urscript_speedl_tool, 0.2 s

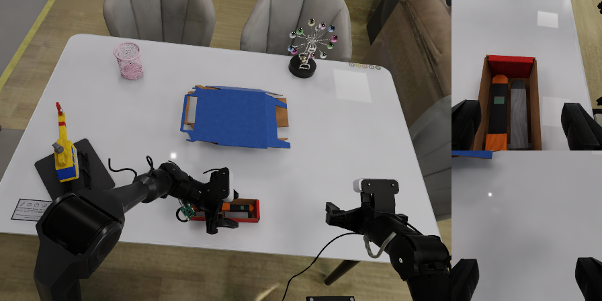R 333 618 231, -1 78 62, 100 0 2, 74. L 86 759 270, 77 64 -7, -5 -6 -100, 64. Camera 814, 8 86 51, 100 -9 0

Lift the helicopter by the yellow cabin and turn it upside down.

speedl(in_tool([0.000, 0.000, 0.000, 0.00, 0.00, 0.00]), a=5) # right
rq_move(43) # right
speedl(in_tool([0.061, 0.002, -0.057, 0.03, 0.01, -0.02]), a=5) # left
rq_move(70) # left
